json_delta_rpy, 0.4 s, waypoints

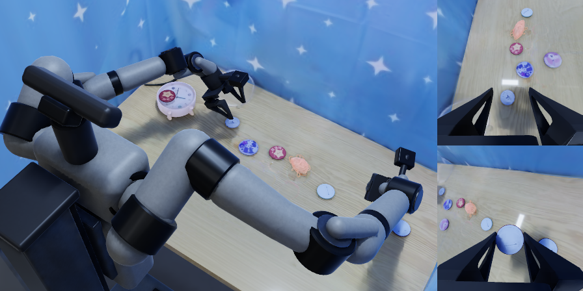R 484 -428 103, 50 39 -77, 34 -91 -25, 49. L 527 23 94, 7 -64 -77, -100 -5 -6, 68. Camera -330 -496 1177, 52 35 -78, 56 -83 0

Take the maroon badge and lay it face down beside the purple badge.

{"right": {"position": {"x": -2.1, "y": -15.3, "z": -36.4}, "rotation": {"roll": -10.4, "pitch": -0.8, "yaw": -0.8}, "grip": 0.07}, "left": {"position": {"x": 8.5, "y": 19.4, "z": -30.0}, "rotation": {"roll": 10.0, "pitch": 3.2, "yaw": 0.7}}}
